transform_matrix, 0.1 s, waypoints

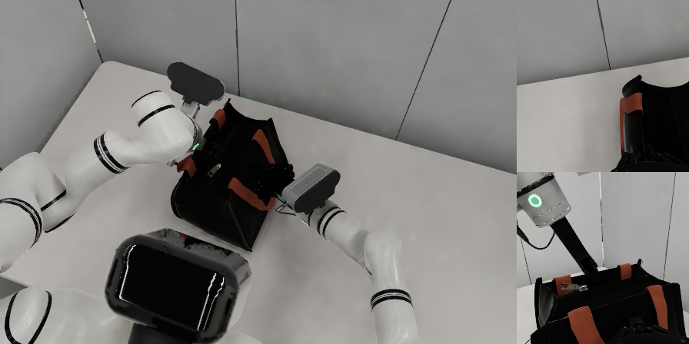R 454 60 133, 47 82 -33, 86 -50 -1, 0. L 456 179 158, 48 9 -87, -9 -98 -15, 14. Camera -48 -120 1012, 48 17 -86, 33 -94 0
right matrix: 0.169 0.865 0.473 0.454 0.278 -0.502 0.819 0.060 0.946 -0.007 -0.325 0.133; gripper: 0.000
left matrix: 0.875 -0.088 0.477 0.456 -0.148 -0.985 0.091 0.179 0.461 -0.150 -0.874 0.158; gripper: 0.014

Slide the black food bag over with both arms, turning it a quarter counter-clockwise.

right matrix: 0.164 0.872 0.462 0.450 0.283 -0.490 0.824 0.074 0.945 -0.004 -0.327 0.134
left matrix: 0.882 -0.020 0.471 0.446 -0.087 -0.989 0.121 0.185 0.463 -0.148 -0.874 0.159; gripper: 0.000
